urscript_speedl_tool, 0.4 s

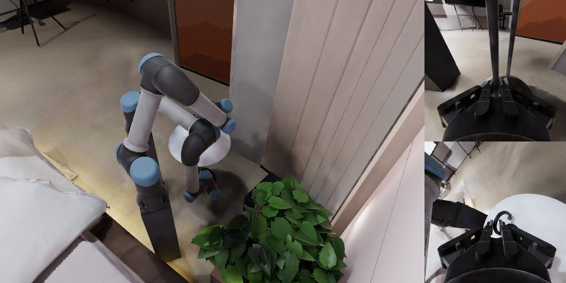R -103 1088 1231, -63 69 36, 77 51 37, 15. L -96 1577 1187, -40 42 82, 90 0 44, 12. Camera 1660, 0 72 70, 100 0 0

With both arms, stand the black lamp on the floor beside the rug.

speedl(in_tool([-0.004, 0.002, 0.003, 0.00, 0.00, 0.00]), a=5) # right
rq_move(124) # right
speedl(in_tool([-0.004, -0.001, 0.004, -0.02, 0.01, -0.01]), a=5) # left
rq_move(123) # left
